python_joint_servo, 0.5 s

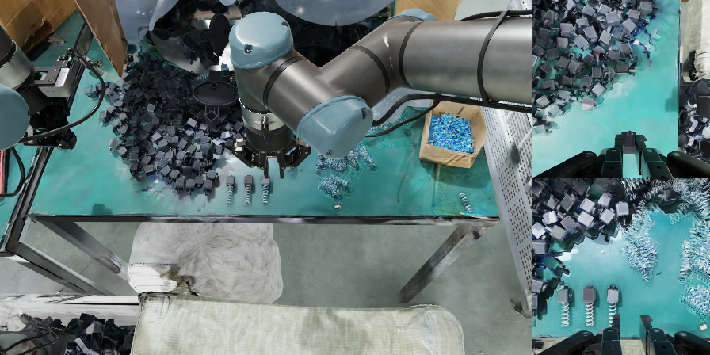R joints 132 -64 96 -122 -90 -138, 368 40 87, 0 0 -100, 0 -100 0, 24. L joints 66 -95 127 -122 -90 -114, 412 438 127, -1 0 -100, -100 0 1, 16. Camera -1 -10 716, 49 9 -87, 5 -100 -7
right.servo_j([2.312, -1.119, 1.678, -2.130, -1.572, -2.401])
right.gripper.move(0.024)
left.servo_j([1.155, -1.663, 2.222, -2.126, -1.570, -1.989])
left.gripper.move(0.016)

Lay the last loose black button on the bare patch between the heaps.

right.servo_j([1.982, -1.360, 2.039, -2.252, -1.571, -2.852])
left.gripper.move(0.000)
